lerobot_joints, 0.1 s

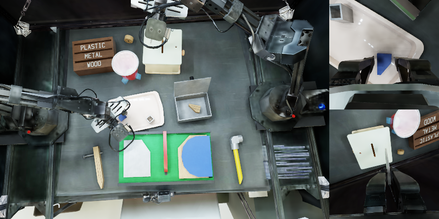R joints -28 27 -46 2 98 -105, 235 -8 272, 8 18 -98, 20 96 19, 4. L joints -3 -1 46 4 30 45, -7 154 22, 0 -25 -97, -61 76 -20, 37. Camera -168 -18 852, 21 -1 -98, -6 -100 -1
{"right_j1.pos": -28.5, "right_j2.pos": 26.7, "right_j3.pos": -46.5, "right_j4.pos": 1.6, "right_j5.pos": 97.5, "right_j6.pos": -104.6, "right_grip.pos": 6, "left_j1.pos": -3.3, "left_j2.pos": -0.7, "left_j3.pos": 46.3, "left_j4.pos": 3.5, "left_j5.pos": 30.2, "left_j6.pos": 45.1, "left_grip.pos": 56}

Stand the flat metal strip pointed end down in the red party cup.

{"right_j1.pos": -23.3, "right_j2.pos": 16.7, "right_j3.pos": -31.4, "right_j4.pos": 1.9, "right_j5.pos": 77.3, "right_j6.pos": -87.9, "right_grip.pos": 0, "left_j1.pos": -3.4, "left_j2.pos": -5.8, "left_j3.pos": 45.3, "left_j4.pos": 3.6, "left_j5.pos": 34.6, "left_j6.pos": 44.3, "left_grip.pos": 55}
